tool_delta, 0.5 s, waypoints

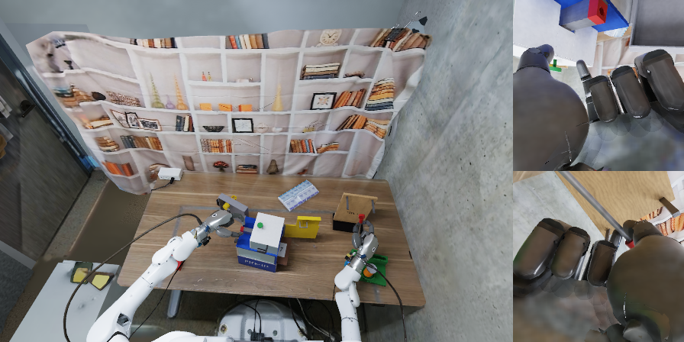R 475 1126 625, -9 10 99, -97 20 -10, 5, tips -47 -149 232, -46 -162 231, -21 -135 138, -1 -137 134, 13 -143 127. L -78 1056 559, 69 72 -2, 15 -12 98, 34, tips -65 144 218, -64 187 218, -33 154 123, -15 157 118, 1 164 112. Camera 1343, -1 77 64, 100 1 0

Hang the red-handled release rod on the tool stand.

R539447512498499522495t500500500i500500500 L502499500500500500502t500500500i500500500
